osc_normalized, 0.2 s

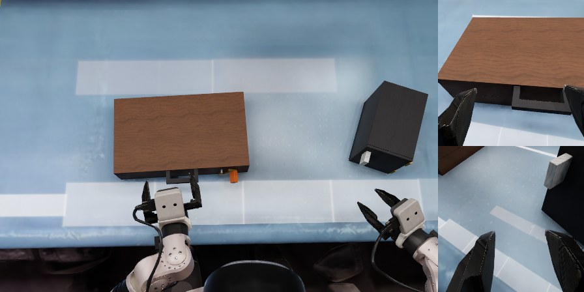R 220 -282 79, 74 49 -45, 55 -83 -1, 43. L 252 133 103, 88 16 -45, 18 -98 0, 83. Camera 98 33 940, 27 0 -96, 0 -100 0

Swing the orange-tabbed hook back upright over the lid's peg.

[0.009, 0.072, -0.015, 0.008, -0.001, 0.020, 0.22, -0.026, 0.091, 0.028, -0.004, 0.013, 0.074, -1.00]
